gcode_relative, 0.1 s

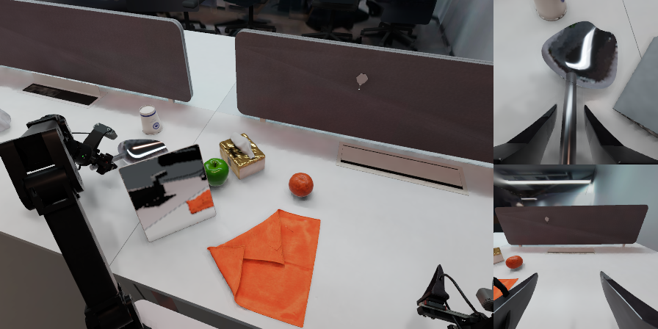R 246 -296 180, 100 2 3, 2 -100 1, 88. L 389 611 47, 51 -14 -85, -23 -97 2, 42. Camera -72 19 697, 66 21 -73, 30 -95 0

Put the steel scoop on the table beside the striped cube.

T2 G91 G1 X0.4 Y-0.5 Z-0.2 A0.1 B-0.1 C0.1 S0.0
